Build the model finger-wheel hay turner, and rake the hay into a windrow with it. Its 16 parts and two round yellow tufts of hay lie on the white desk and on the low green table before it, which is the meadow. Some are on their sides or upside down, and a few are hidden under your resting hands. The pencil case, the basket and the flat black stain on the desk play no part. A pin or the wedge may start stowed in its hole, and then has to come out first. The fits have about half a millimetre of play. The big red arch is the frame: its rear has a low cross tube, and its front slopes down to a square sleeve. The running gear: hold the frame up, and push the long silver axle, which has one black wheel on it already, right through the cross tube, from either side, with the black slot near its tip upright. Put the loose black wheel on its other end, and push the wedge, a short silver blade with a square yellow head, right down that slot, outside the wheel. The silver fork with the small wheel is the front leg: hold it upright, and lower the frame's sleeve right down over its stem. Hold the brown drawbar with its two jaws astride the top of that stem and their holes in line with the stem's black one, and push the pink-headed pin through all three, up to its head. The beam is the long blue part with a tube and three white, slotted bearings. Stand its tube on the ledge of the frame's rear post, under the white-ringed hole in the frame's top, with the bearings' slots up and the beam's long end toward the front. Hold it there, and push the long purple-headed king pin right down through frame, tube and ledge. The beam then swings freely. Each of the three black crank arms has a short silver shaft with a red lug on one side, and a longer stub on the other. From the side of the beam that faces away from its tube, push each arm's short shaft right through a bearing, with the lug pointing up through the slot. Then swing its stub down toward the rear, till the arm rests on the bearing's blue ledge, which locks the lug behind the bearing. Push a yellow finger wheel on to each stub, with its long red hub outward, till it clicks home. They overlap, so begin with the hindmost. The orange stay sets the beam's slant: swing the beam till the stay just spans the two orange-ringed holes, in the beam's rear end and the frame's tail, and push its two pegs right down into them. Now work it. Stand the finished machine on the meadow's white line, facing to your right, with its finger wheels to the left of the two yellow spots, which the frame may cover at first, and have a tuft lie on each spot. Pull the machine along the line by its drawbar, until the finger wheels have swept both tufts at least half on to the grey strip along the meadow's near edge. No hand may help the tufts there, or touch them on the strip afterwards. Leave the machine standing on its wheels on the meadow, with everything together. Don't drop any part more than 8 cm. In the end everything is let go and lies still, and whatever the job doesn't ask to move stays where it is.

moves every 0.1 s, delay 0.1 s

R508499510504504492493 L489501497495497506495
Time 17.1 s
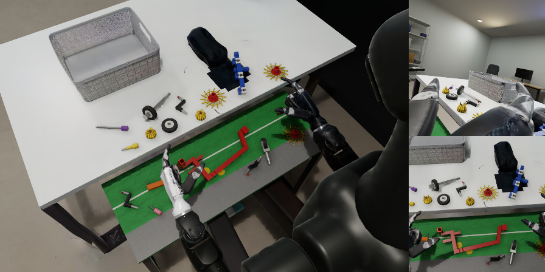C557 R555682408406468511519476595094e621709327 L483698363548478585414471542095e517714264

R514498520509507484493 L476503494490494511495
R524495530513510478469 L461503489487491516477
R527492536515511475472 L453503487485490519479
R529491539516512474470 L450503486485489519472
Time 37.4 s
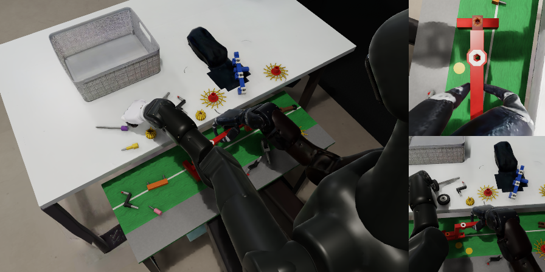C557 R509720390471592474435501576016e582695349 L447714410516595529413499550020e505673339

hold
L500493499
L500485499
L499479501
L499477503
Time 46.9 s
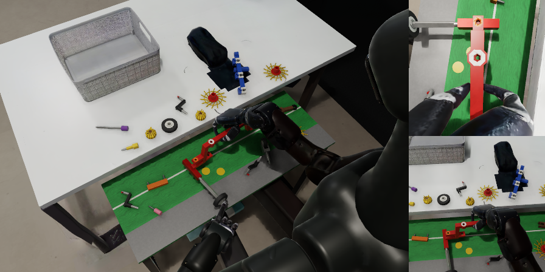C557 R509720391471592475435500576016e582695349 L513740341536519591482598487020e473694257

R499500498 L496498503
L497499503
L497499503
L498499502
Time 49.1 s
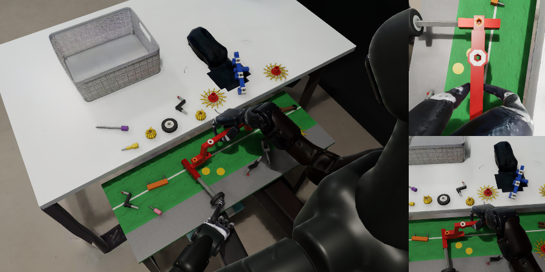C557 R508719390470592475434500576016e582695349 L511740341539513591485598492020e468690257

L502500501
hold
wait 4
L499501499500502501490
L497500500500503502490
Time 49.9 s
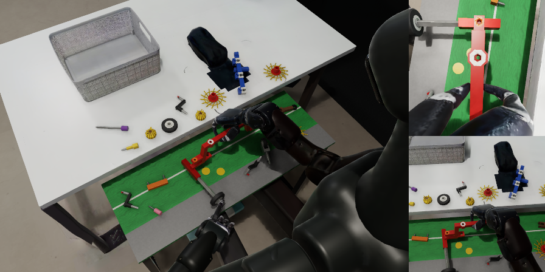C557 R508719390470592475435500576016e582695349 L511740342538518591481597488020e468691259

L498500501
L499500502
hold
hold
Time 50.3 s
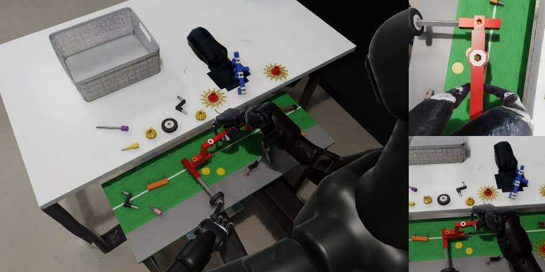C557 R508719391470592475435499576016e582695349 L510740342539519590479597489020e467690260

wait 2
L499498501499500498490
L499495502497500497490
L498493503497500497490
L497492503497500497490
L497498503502501501490e493493505
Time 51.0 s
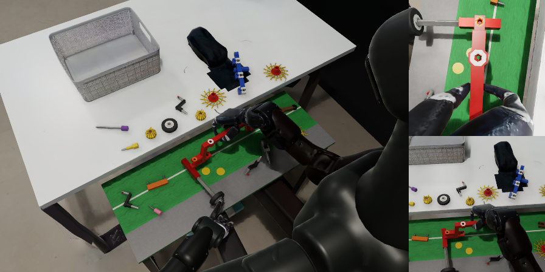C557 R508719390470592475435500576016e582695349 L510739342541522589484597484020e466689261

L497505503507501506490e498498500
L498509501509501507490
L498511499509500507490
L501506500503497502490
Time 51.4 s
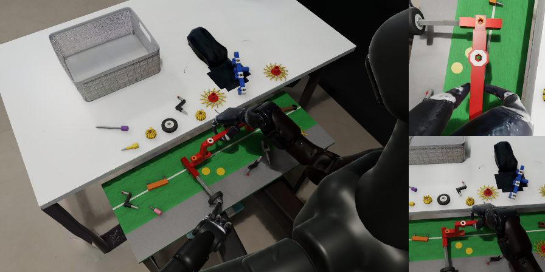C557 R508719391470592476435499576016e582695349 L509741343542516590475597494019e465688261

L504501501498494497490
L505497503496493496490
L506494505496493496490
L501494501498500497490
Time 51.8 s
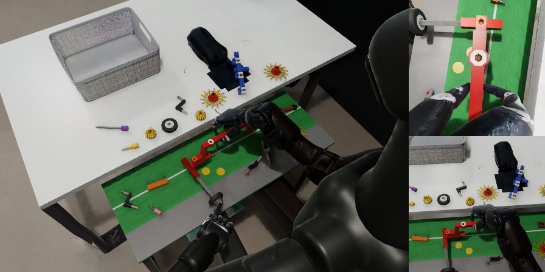C557 R508720391471592475435500576016e582695349 L510742343535518592477597490018e467690261

L497494498500508498490e490489497
R499499499 L493495496500510499490
L491497495500508500490
L492498496500507500490
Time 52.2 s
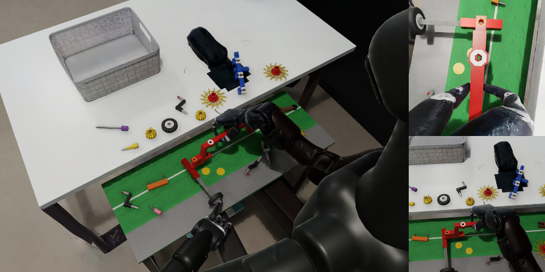C557 R508719390471592474434500576016e582695349 L509740342544518588479597491018e465688261

L497499499500501500490
L502501502500495500490
L505502504500492500490
L504502502500494500490e505506504
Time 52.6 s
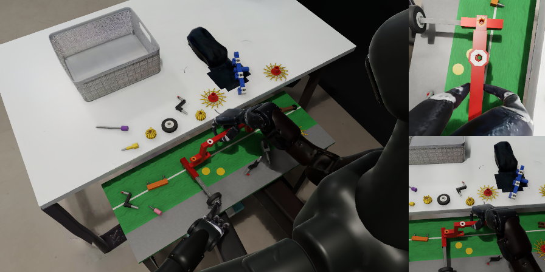C557 R508719390470592475435499576016e582695349 L509740342544518588478597491017e464686261

L502501500e501501503
hold
hold
hold
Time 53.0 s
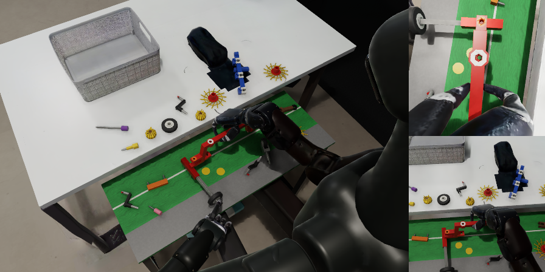C557 R508719390470592475435499576016e582695349 L509740343540518590479597491017e465688262

L500500499498501502490
L498500500497502505490
L497500501497502506490
L497500502497502506490
L497500502502501498490
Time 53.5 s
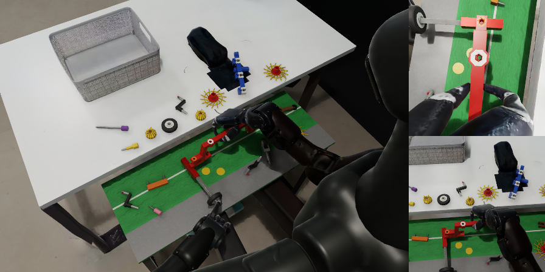C557 R508719390470592475435499576016e582695349 L509740342541524588472595487017e464687263

L498499501508501490490
L497500498510500487490
R499500498 L496501497509499487490
L496502498501499498490
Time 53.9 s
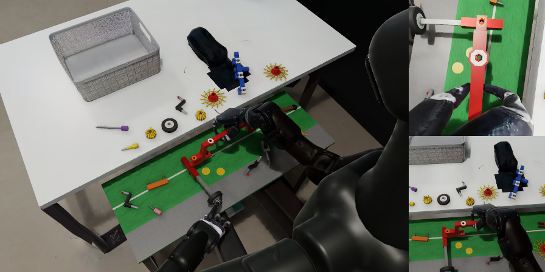C557 R508719391470592475435499576016e582695349 L509740343545508589485599498017e463686261

L497502499493499509490
L498500501494499508490
L500499502
hold
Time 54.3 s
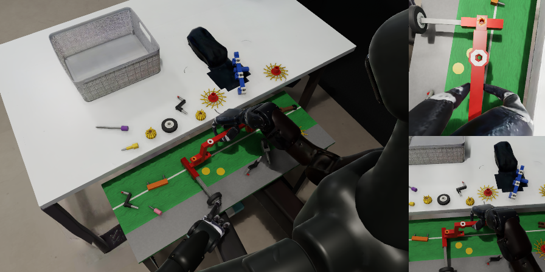C557 R508719390470592475435500576016e582695349 L509740342544515589480598494017e463686261

hold
hold
L498500501
L498500501
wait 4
L501500503501497500490
L503500505502495499490
L506500505502494498490
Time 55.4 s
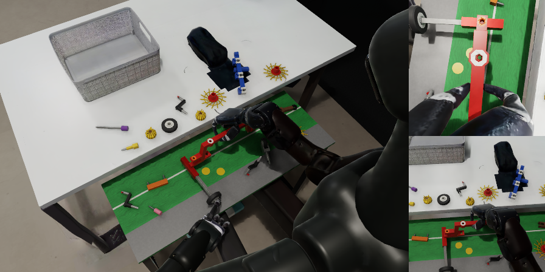C557 R508719391470592475435499576016e582695349 L508740343542515590480598494017e464687261

R499501498 L507500505502494498490
R499500498 L501499500501502498490
R498500497 L495497495500511498490
R498499497 L490495493500515499490
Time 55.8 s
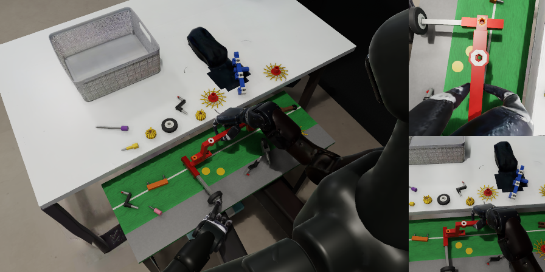C557 R509719391471592475435500576016e582695349 L509740344543513590482598495017e465687261

R498499498 L487496492499515500490
L494501496501506502490
L500506500504498504490
R502501502 L506510501506494503490
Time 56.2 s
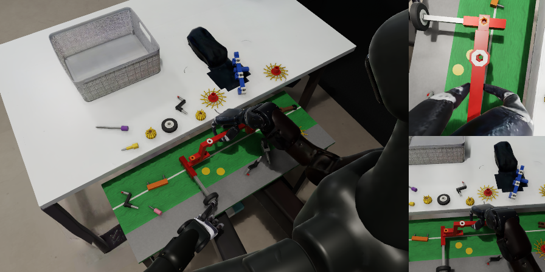C557 R508719390470592475435499576016e582695349 L506739342552512585479598499017e460682261

R502501502 L508511500506493502490
L508503499498495497490
L508494498491498492490
L505486500489499491490
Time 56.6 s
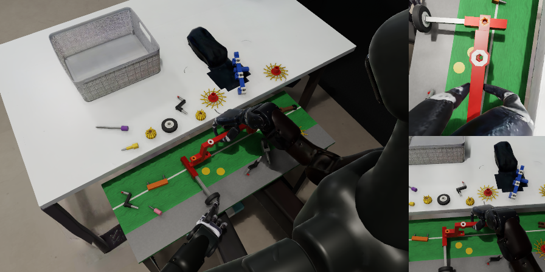C557 R509720390471592474435501576016e582695349 L507741343545511589479598499017e464687260

R498498501 L503483502490499491490
R499499502 L503490502497501496490
L503498503505503502490
L504504500507503503490
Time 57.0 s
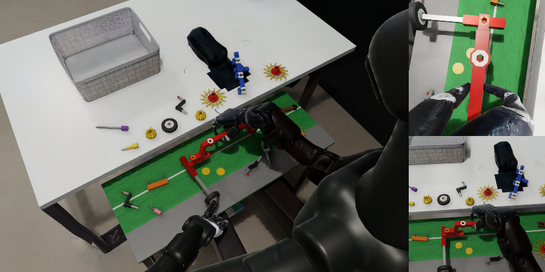C557 R508719391470592475435499576016e582695349 L506738343544517588485598489016e461684262

R501502498 L506507497505502502490
R500502498 L506505497
R500501498 L506503497
L505501498
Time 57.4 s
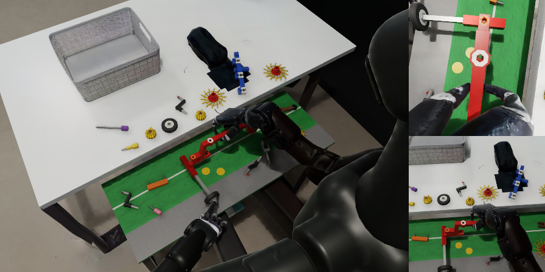C557 R508719391470592475435499576016e582695349 L506740343544514589480598495016e463685261

L505501498
L505501498
L505500498
L504500499
L504500499
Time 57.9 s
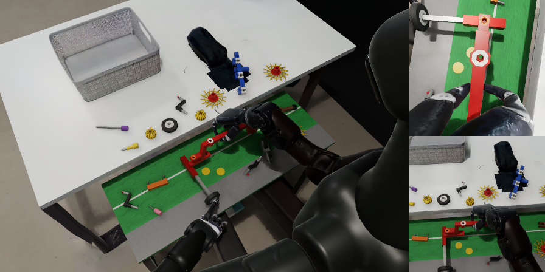C557 R508719390471592475435500576016e582695349 L507740343545513588481598495016e463685261

L504500499
L503500499
L503499500
L502499500
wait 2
L500499500498501503490
L499499500495501505490
L499499501494501507490
L498499502494501507490
L498499502500501499490
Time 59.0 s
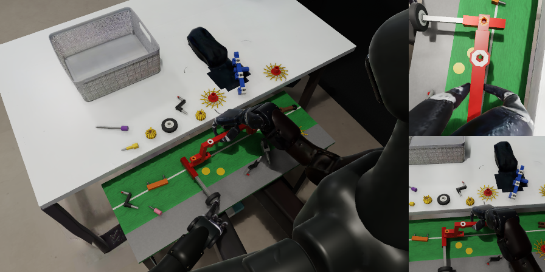C557 R508720390471592474435500576016e582695349 L507740343545522587475596489016e462685263

L497498501507501490490e495492492
L495499499509500487490e496492485
L494500498509499487490
L495501499501499499490
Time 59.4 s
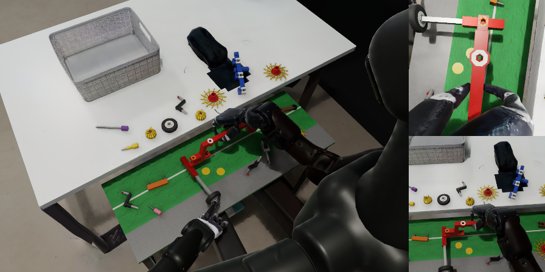C557 R508719391470592475435499576016e582695349 L508739343548508587488599498016e461684262

L495502499493499510490
L497500502495499509490
R501500502 L496500502499499504490
R501500502 L496500501
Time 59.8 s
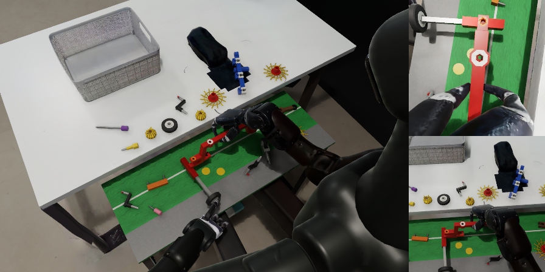C557 R508719390471592474435500576016e582695349 L508739343548514587483598494016e461684262

L496500501
L496501501
L496500501
L496500501
L496501501
